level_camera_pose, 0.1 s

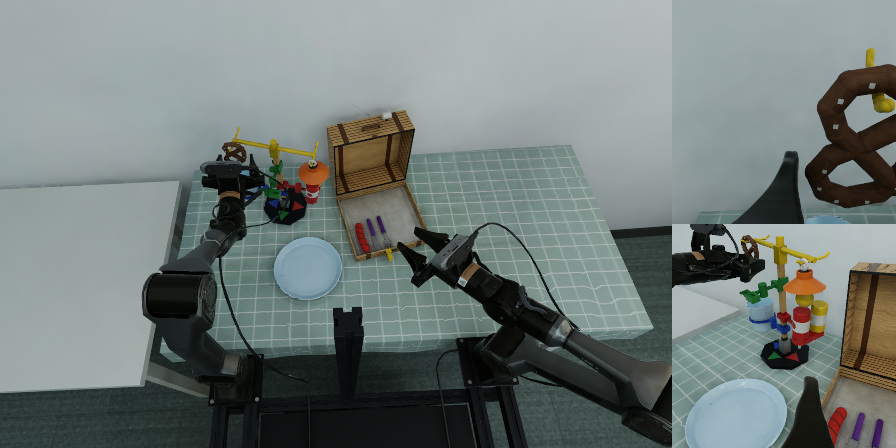R 139 721 371, -69 14 71, 72 7 69, 47. L -266 748 613, -8 12 99, 99 8 7, 69. Camera 981, -2 87 50, 100 2 0
R535680343431514571572507569047 L434687403492512599599508507069

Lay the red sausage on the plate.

R533682345432521570573510568048 L435687397493513599599508506070
